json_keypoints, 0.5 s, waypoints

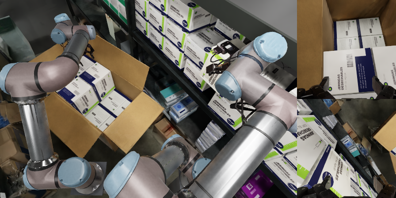R 373 -338 408, 46 2 -89, 1 100 3, 88. L 719 393 99, -17 -23 -96, -74 68 -3, 88. Camera -114 -37 990, 52 1 -85, 1 -100 0
{"right": {"points": [317.5, -339.9, 514.3, 372.1, -391.3, 406.3, 373.1, -283.7, 409.2]}, "left": {"points": [739.4, 420.1, 214.3, 679.5, 429.1, 97.6, 758.8, 356.3, 101.0]}}

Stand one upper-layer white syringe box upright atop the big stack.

{"left": {"points": [756.2, 442.1, 152.1, 688.0, 442.3, 39.6, 773.1, 376.4, 39.4]}}
